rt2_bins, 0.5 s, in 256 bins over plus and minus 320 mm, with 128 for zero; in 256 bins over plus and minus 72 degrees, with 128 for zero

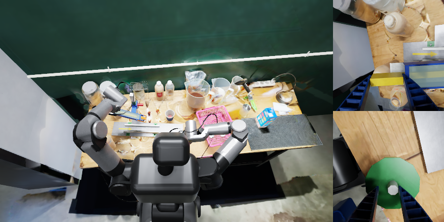R 253 -109 104, 5 19 -98, 94 -34 -2, 34. L 443 376 336, 28 42 -86, -5 -89 -45, 55. Camera -181 -18 1344, 51 1 -86, -1 -100 -2

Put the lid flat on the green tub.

0 129 128 138 128 127 128 169 128 130 129 128 128 128 159
